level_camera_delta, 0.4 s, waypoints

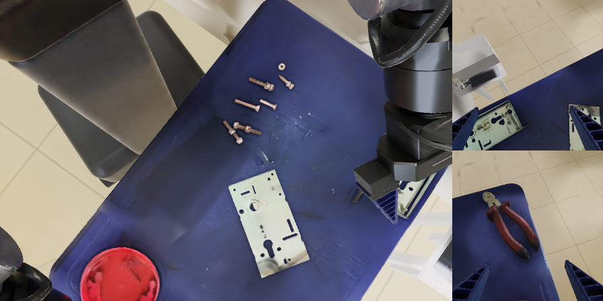R -128 569 -208, 49 68 -54, -78 6 -63, 84. L 238 447 24, 33 70 -64, -89 1 -45, 103. Camera 694, 0 99 17, 100 0 0

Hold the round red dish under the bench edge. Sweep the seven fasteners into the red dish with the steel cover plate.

R468516537525520506478 L477530494531504512500
